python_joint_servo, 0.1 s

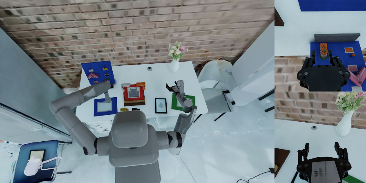R joints -5 14 32 -124 3 49 44, 465 -343 220, 94 21 -28, 22 -98 1, 70. L joints -108 40 124 -96 32 -18 -50, 537 195 119, 48 3 -87, -5 100 1, 35. Camera -121 -28 1220, 47 -2 -88, -7 -100 -1
right.servo_j([-0.080, 0.241, 0.556, -2.170, 0.053, 0.853, 0.769])
right.gripper.move(0.070)
left.servo_j([-1.883, 0.693, 2.162, -1.677, 0.558, -0.317, -0.872])
left.gripper.move(0.035)

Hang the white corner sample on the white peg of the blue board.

left.servo_j([-1.965, 0.741, 2.101, -1.883, 0.482, -0.259, -1.029])
left.gripper.move(0.034)
